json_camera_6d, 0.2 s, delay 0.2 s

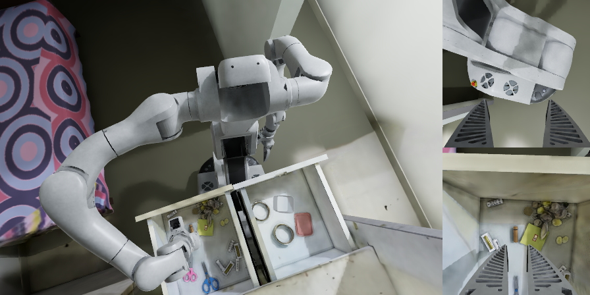R -131 369 874, -1 23 97, 94 -34 9, 39. L 249 36 1351, -9 59 80, -43 -75 50, 119. Base. Camera 1055, 0 -23 -97
{"right": {"position": [-0.131, 0.369, 0.874], "rotation": [-0.349, -0.913, 0.210, 0.937, -0.337, 0.091], "gripper": 0.039}, "left": {"position": [0.249, 0.036, 1.351], "rotation": [-0.897, 0.303, -0.323, -0.433, -0.750, 0.499], "gripper": 0.119}, "base": [0.000, 0.000, 0.000]}

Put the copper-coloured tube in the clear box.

{"right": {"position": [-0.138, 0.364, 0.899], "rotation": [-0.364, -0.917, 0.163, 0.931, -0.352, 0.098], "gripper": 0.040}, "left": {"position": [0.249, 0.036, 1.351], "rotation": [-0.897, 0.302, -0.322, -0.432, -0.751, 0.499], "gripper": 0.119}, "base": [0.000, 0.000, 0.000]}
